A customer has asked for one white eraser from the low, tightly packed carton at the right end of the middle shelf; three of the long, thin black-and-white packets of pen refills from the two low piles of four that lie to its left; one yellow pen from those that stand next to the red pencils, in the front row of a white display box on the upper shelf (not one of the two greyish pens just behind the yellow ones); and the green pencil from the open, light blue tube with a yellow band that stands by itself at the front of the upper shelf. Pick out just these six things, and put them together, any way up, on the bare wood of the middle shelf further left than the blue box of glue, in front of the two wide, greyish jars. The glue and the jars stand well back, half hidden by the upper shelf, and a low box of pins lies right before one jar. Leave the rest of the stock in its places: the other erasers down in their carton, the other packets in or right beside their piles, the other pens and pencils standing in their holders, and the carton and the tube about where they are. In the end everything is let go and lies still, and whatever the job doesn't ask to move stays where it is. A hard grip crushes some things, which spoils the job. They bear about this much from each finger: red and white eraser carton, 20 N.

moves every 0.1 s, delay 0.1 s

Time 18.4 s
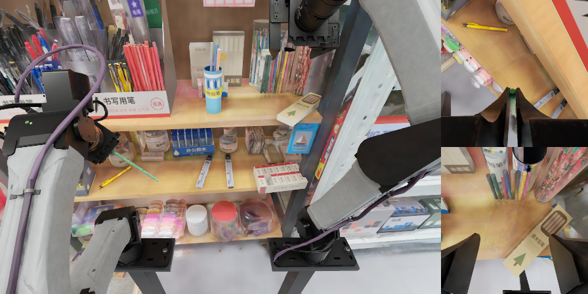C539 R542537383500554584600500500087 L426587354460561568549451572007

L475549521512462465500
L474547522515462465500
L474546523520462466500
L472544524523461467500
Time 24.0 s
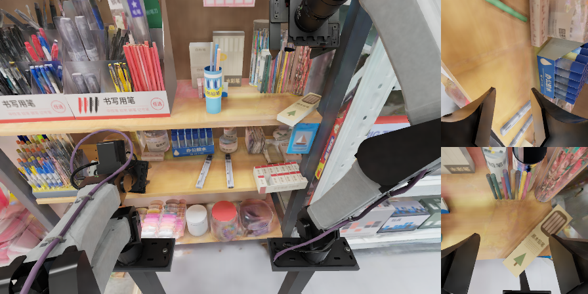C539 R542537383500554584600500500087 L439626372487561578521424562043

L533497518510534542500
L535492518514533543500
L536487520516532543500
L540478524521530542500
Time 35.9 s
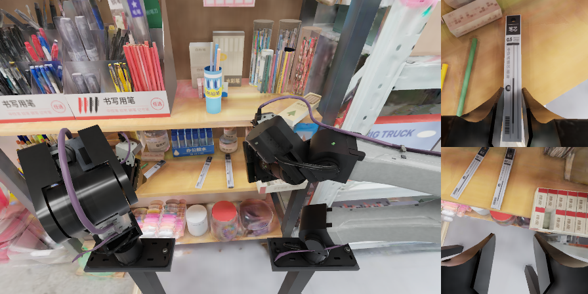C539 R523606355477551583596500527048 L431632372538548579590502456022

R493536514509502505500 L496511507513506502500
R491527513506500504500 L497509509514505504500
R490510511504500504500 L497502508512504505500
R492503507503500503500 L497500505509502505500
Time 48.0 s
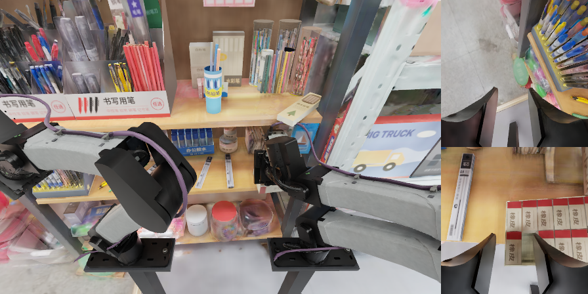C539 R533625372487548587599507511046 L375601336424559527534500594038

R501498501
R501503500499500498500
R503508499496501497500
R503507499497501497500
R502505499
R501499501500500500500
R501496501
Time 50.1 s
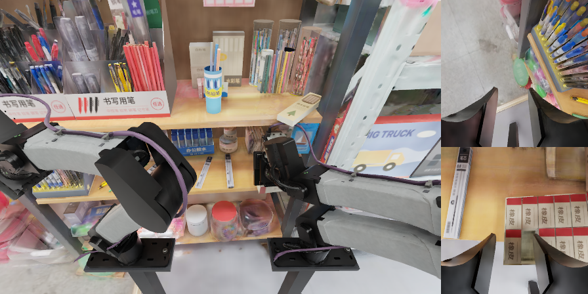C539 R533627372488550586599505511046 L375601337424559528534500594038

R502498501501501500484
R503504499499501498489
R504510498496501497500
R504511497496501496500
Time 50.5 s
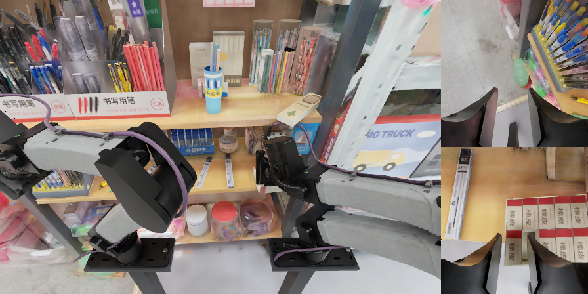C539 R533626372487550586599506511031 L375601337424559528534500594038

R504511497496501496500
R504508498497501497500
R504506499498501498500
R504504499
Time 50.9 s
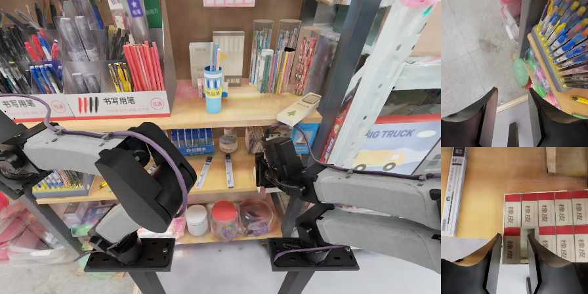C539 R533629371489553584599504511031 L375601337424559528534500594038

R503503499
R503503499
R503503499
R503503499
R502503499
R502503499
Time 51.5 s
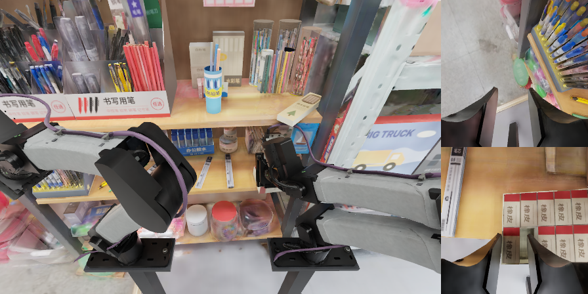C539 R534629371489553584599503511031 L375601337424559528534500594038

R502503499
R502503499
R501503499
R501503499
R501503499
R501502499
R501502499
R501502499
R501502499
R500503499
R500504498498499499500
R500504498
R499503499
R499502499
R499502499
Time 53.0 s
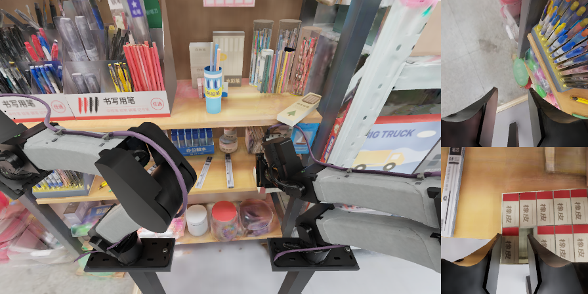C539 R534629371490554584599503510031 L375601337424559528534500594038

R499502499
R500502499
R500502499
R500502499
R499502499
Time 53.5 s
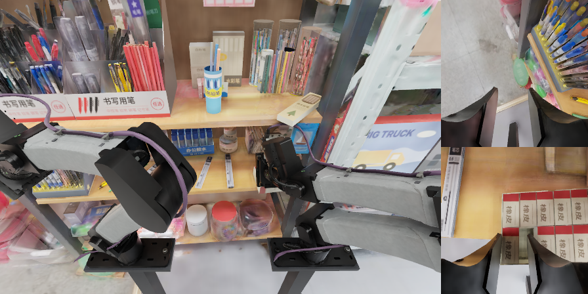C539 R534629371489554584599503510031 L375601337424559528534500594038

R500502499
R500502498
R500501498
R500501498
R500502498
R500502498
R500501498
R500502498
R501501499500500500494
R502500501500501500494
R503500501
hold
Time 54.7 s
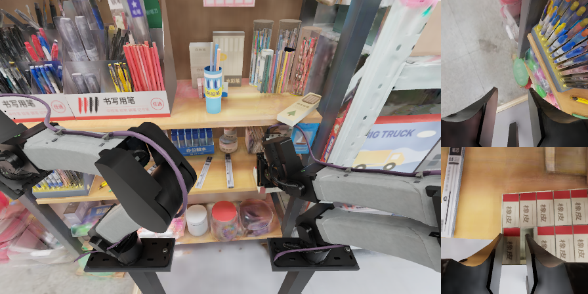C539 R534629372490554584599504510026 L375601337424559528534500594038

hold
hold
R501505498498500499500
R501509497496500497500
R502511496496500497500
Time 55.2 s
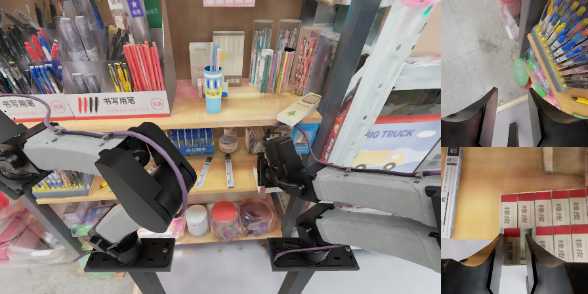C539 R534629372490554584599504509026 L375601337424559528534500594038

R503513495495500496500
R504513494495500497491
R504512493495500497491
R505513493495500496494
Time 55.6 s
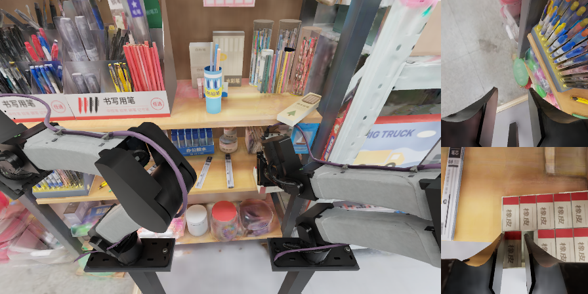C539 R534629373490554583599504510022 L375601337424559528534500594038

R506513492495500496500
R506512492495500496500
R506512492495500496500
R506512492495500496500
R506512492495500496500
R506512492495500496500
R506512492495500496500
R505511493496500496500
R505510493496500497500
R505510493496500497500
R505510493496500497500
R505510493496500497500
R505510493496500497500
R505509494497500497500
R505509494497500497500
R505509494497500497500
R505509494497500497500
R505509494497500497500
R504509494497500497500
R504509494497500497500
R504509494497501497500
R505509494497501497500
R505509494497501497500
R506509495497501497500
R501501498500500500500
R497493501503499502500
R498493501503500502500
R501494502
R502496502
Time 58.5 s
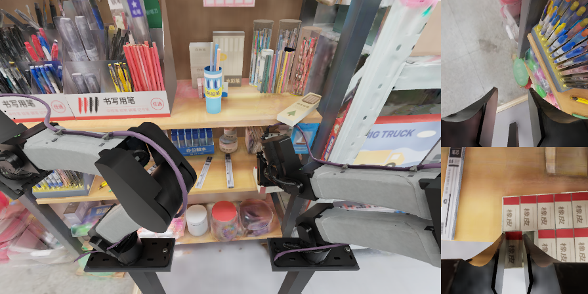C539 R534629373490554583599504510020 L375601337424559528534500594038

R501496502502501501500
R501496503
R501496503
R501497502501501501500
R501498502501501500500
R501498502
R501497502
R501497502
R501497502
R501497502
R501497502
R501497502
R501497502
R501498502
R501497502
R501497502
R501498502
R501497502
R500494503503501502500
R500490503504501502500
R501491503504501502500
R503493504503502502500
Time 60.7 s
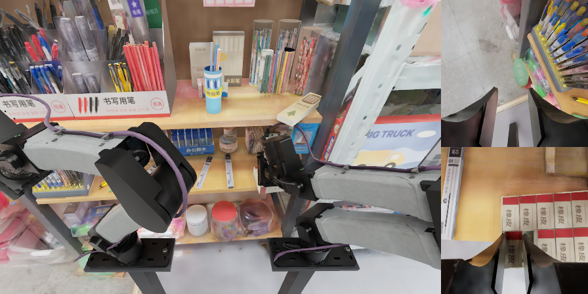C539 R534629372490555583599504510020 L375601337424559528534500594038

R503494504503502502500
R502494505503502502500
R500494505503502502500
R499494504503501502500
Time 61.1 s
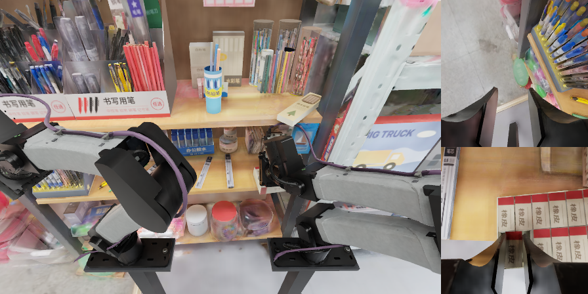C539 R535629372491555583600503509020 L375601337424559528534500594038

R499495504502501502500
R499497504502501501500
R499498503
R499496504
R499496504
R499496504
R499496504
R499496504
R499496504
R499496504
R499496504
R499496504
R499496504
R499496504
R499496503
R499497502501501501505
R499499501501500501505
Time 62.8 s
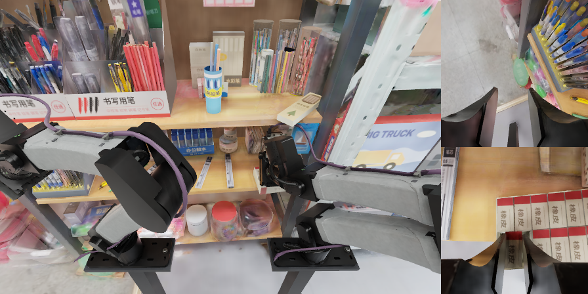C539 R535629372491554583600503508020 L375601337424559528534500594038

R499501500500500500500
R497500501500499501500
R496500501499499501500
R496502500498499500500
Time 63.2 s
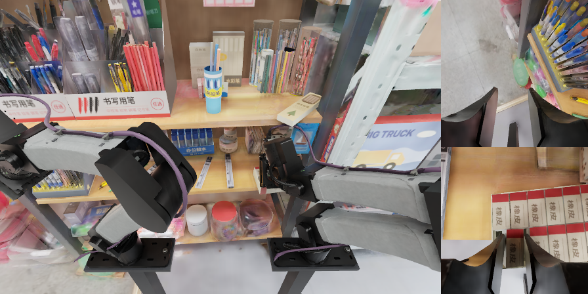C539 R537631372493556583600501507024 L375601337424559528534500594038

R497503499497499500500
R497502499
R496499500499499501493
R496499500499499501493
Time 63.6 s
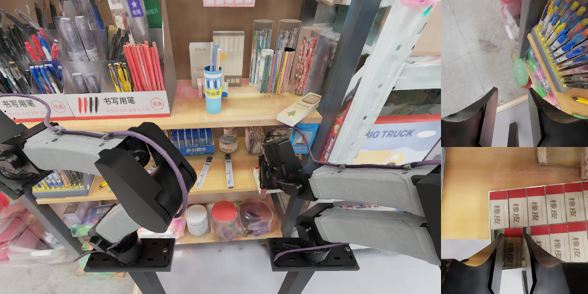C539 R537633371494558581600500507024 L375601337424559528534500594038

R496498500499499501495
R496498500
R496498500
R496498500
R496498500499498501507
R495498500
R496498500
R496498500
R495496501500498502500
R495494502501498502500
R495494501
R495494501
R495495501
R495495501
R495495501
R495495501
R495495501
R495495501
R495495501
R495495501
R495495501
R496497501
R496497501
R496497501
R496497501
R496497501
R496497501
R496497501
R496497501
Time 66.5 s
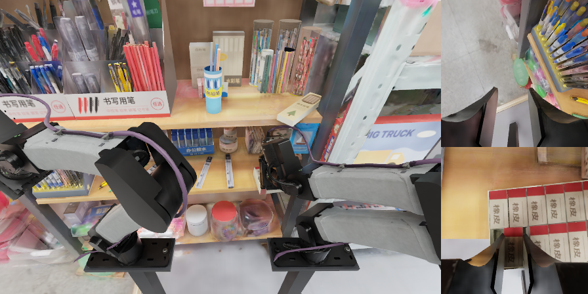C539 R537633371495558581600500507021 L375601337424559528534500594038

R497497501
R497497501
R497497501
R495486504503499499504
R492475506506499497490
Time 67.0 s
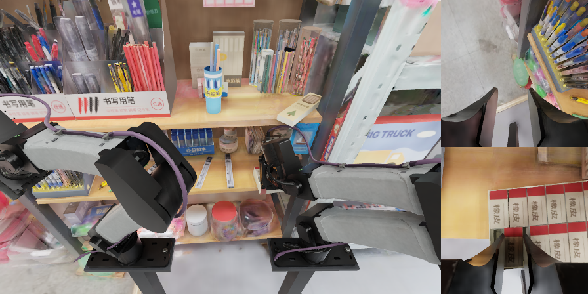C539 R537633371494559581600499508021 L375601337424559528534500594038

R493471507507499496504
R496469507508501495500
R501476506506503488500
R500482505505504482500
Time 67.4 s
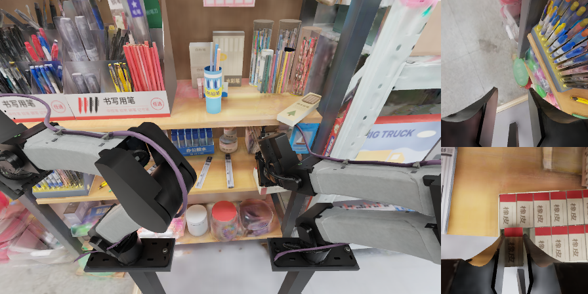C539 R535628371494558581599494512020 L375601337424559528534500594038

R499484504506505477500
R501485505508507474500
R503481505511508473500
R504479504512508472500
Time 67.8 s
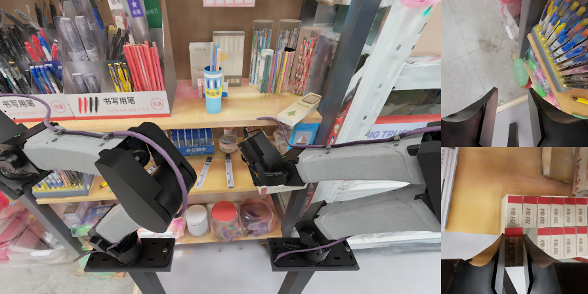C539 R531626371505558581594471515020 L375601337424559528534500594038

R505477505512508474500
R506476505512508477500
R508479505511507485500
R508483504510506492500
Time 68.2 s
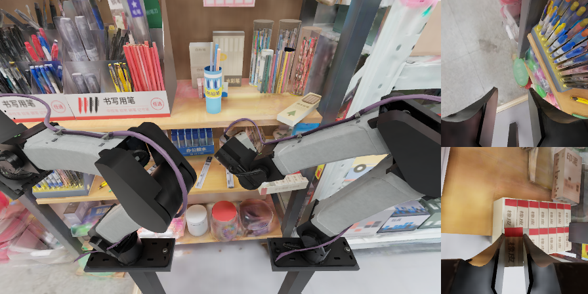C539 R530623371519551584584447513020 L375601337424559528534500594038

R509491502508505496500
R508496501505504498500
R507497501505503499500
R506497500504503499500
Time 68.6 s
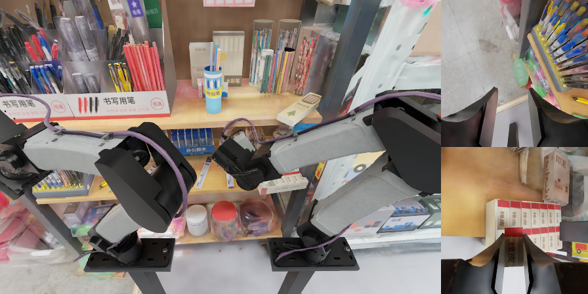C539 R531622371523548584581443511020 L375601337424559528534500594038

R506497500504503499500
R506497500504503499500
R506497501505503499500
R506497501505503500500
R506497500504503499500
R506497500504503499500
R505497500504502499500
R505497500505503500500
R506497500504503499500
R506497500504503499500
R506497500504503499500
R505497501505503500500
R490493499506503499500
R475488496508503499500
R451490494505500500500
R437492494503499503500
R428495499500496506500
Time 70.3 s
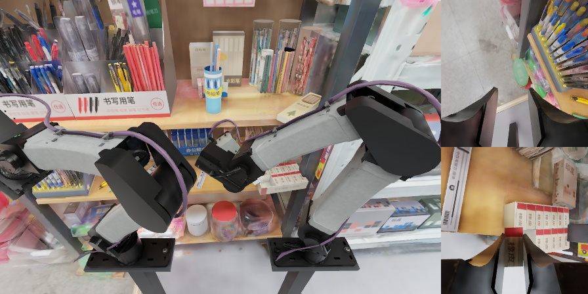C539 R519621369520549585580442514020 L375601337424559528534500594038

R422497503499494508500
R420498504498492509500
R417501503497491508500
R416503502497491509500
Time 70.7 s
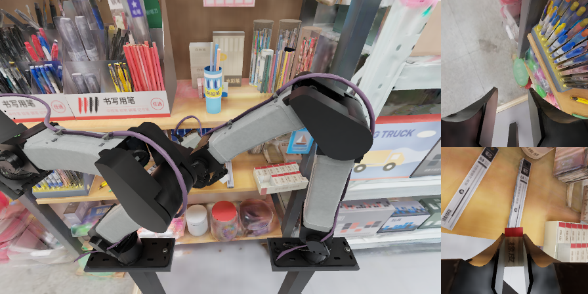C539 R493621370510553584583449523020 L375601337424559528534500594038

R415504502498491510500
R414505502499493513500
R412506502500495517500
R411509504502499523500
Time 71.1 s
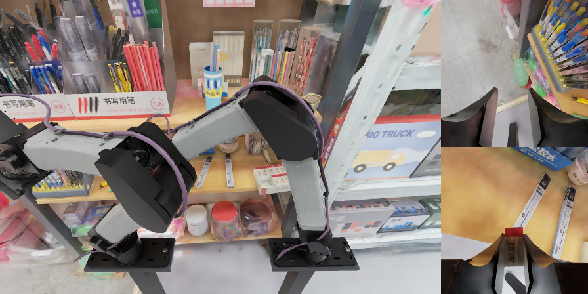C539 R467622372497558582585458533020 L375601337424559528534500594038

R412512505502501527500
R428518506502503525500
R441521506503504522500
R461520507503504516500
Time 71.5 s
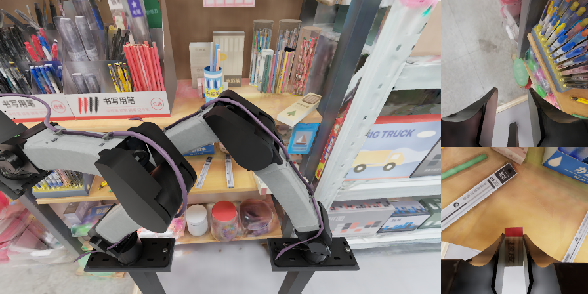C539 R445628373487557581590473534020 L375601337424559528534500594038

R472518509503503512500
R480509507503503509500
R484502506504503509500
R490503503503502506500
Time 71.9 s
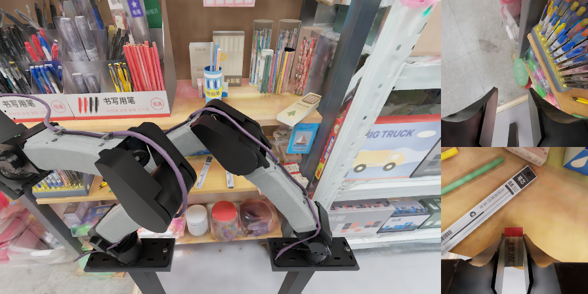C539 R440633374484557581591477533020 L375601337424559528534500594038

R498504502502503503500
R499504502502503503500
R498504501502502503500
R498504501502502503500
R498504501502503503500
R498504501502503503500
R498504501502503503500
R498504502502503503500
R498504502502503503500
R498504502502503503500
R498504501502502502500
R498504501502502503500
R498504502502502502500
R498504501502502502500
R498504501502502502518
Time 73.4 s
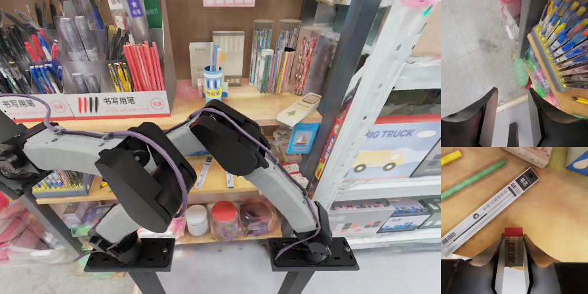C539 R439633375484556581592478533020 L375601337424559528534500594038

R498504501502502502518
R498504502502502502514
R498504501502502502500
R499504502502502502500
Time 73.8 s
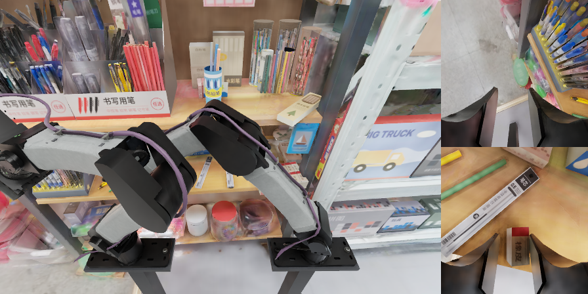C539 R439633375484556581592478533037 L375601337424559528534500594038

R498504502502502502500
R499504502502502502500
R499504502502502502500
R495490496502502505500
R492475491503502507500
R493470491503502507500
R495465492503502506500
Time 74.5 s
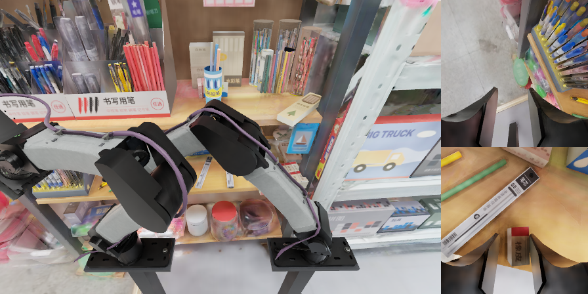C539 R439633374484556581592480532037 L375601337424559528534500594038

R498469491500497511500
R501474491498492518500
R507475486497489522500
R505475483497487526500
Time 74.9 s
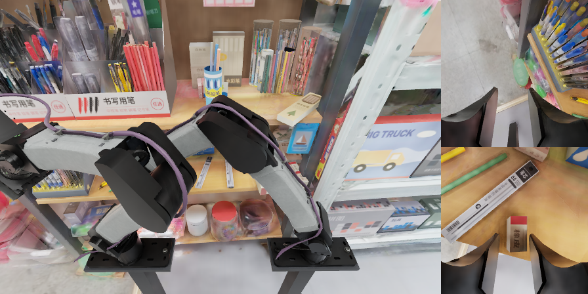C539 R442631370479558579592485536037 L375601337424559528534500594038

R514471482500491523500
R527467481502496520500
R542466482503499515500
R552468482503500513500
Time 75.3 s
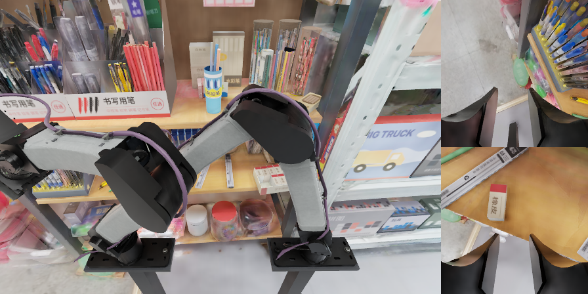C539 R451630365467558575591497542037 L375601337424559528534500594038

R562477481502500509500
R567485480502500505500
R553489483501500504500
R539490487501500504500
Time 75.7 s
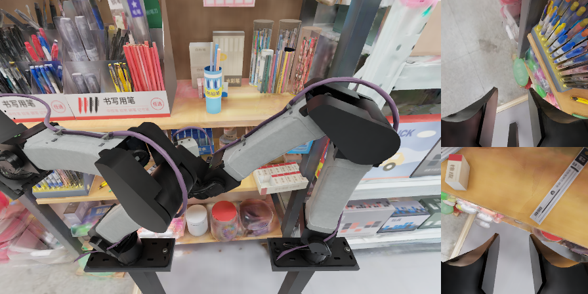C539 R476624358464555575591501542037 L375601337424559528534500594038

R521494492
R513499494
R503498498
R499496500500499501500
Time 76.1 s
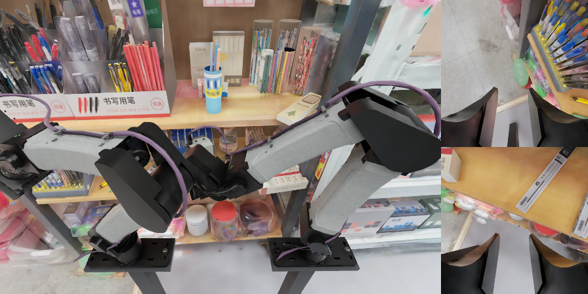C539 R482622357463554575590503543037 L375601337424559528534500594038

R498495500
R498495500
R498495499
R498495499
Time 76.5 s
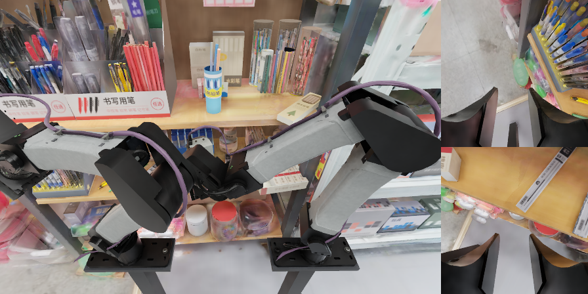C539 R482622356463554575590503543037 L375601337424559528534500594038

R498495499
R498495499
R498495499
R498495499
R498495500
R499495500
R499495500
R499495500
R499495500
R499495501
R499496500
R499497500
R499497500
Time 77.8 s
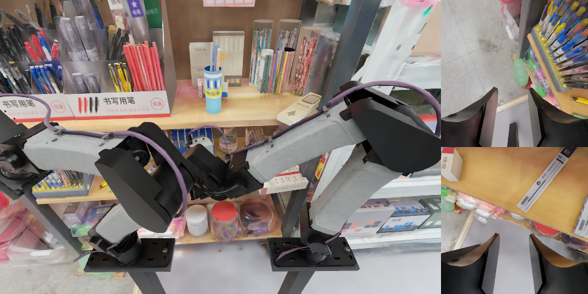C539 R482622356462554575590503543037 L375601337424559528534500594038

R499497501
R499497501
R499497500
R499497500
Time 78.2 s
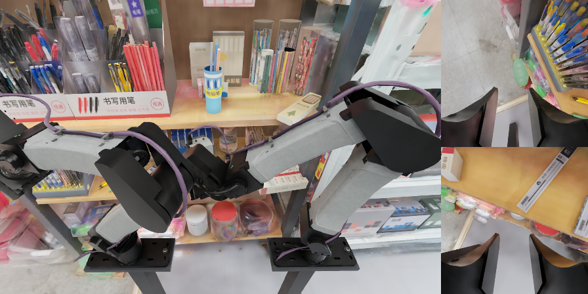C539 R482622356462554575590503543037 L375601337424559528534500594038

R499497500
R499497500
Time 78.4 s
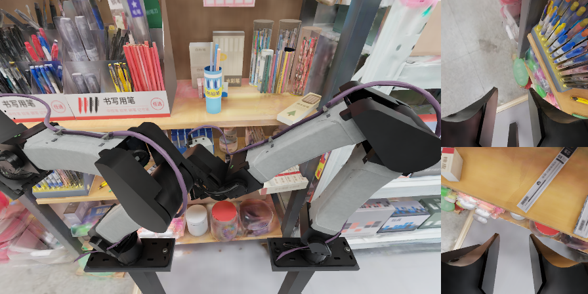C539 R482622356462554575590503543037 L375601337424559528534500594038

done
